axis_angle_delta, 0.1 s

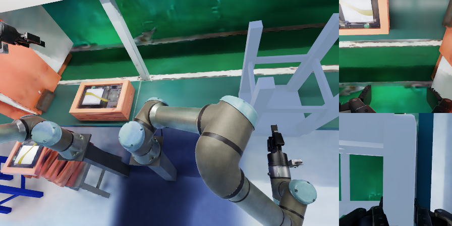R 115 -830 772, 100 0 5, 5 1 -100, 42. L 375 277 1149, 48 0 -88, 2 100 1, 88. Camera -253 -540 1612, 47 22 -86, 10 -98 -19

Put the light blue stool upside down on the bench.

right position: 0.0 0.0 -0.8; rotation: -0.81 -0.25 0.54 0.1; gripper: 0.2
